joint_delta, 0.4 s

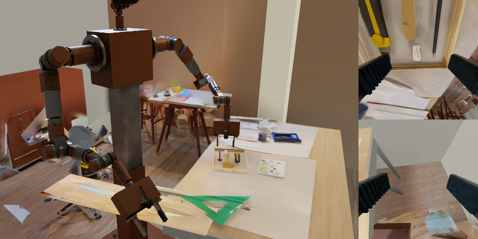R joints 110 -78 -85 -79 16 53 -7, 601 -396 147, 75 0 -67, -2 -100 -1, 88. L joints -87 -44 126 -109 -34 78 18, 328 499 64, 0 0 -100, -85 -53 0, 88. Torso joints 457. Base. Camera 1258 -1035 873, -61 72 -34, 76 65 0

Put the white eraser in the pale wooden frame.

L542580498318487562500501
